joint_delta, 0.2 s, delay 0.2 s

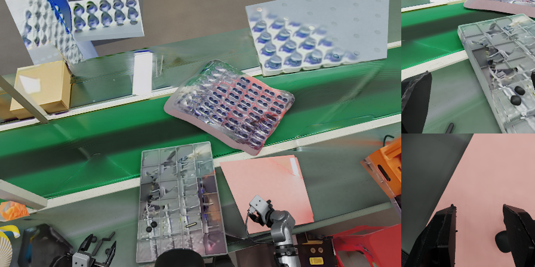R joints -5 -48 -5 -4 5 41 62, 242 -252 44, 35 40 -85, 69 -72 -6, 37. L joints 17 18 76 -40 -21 47 -79, 161 288 199, 91 -32 -27, -32 -95 4, 80. Camera 63 -43 1138, 45 -2 -90, -7 -100 -1

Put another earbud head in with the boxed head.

R537473452528482490500500
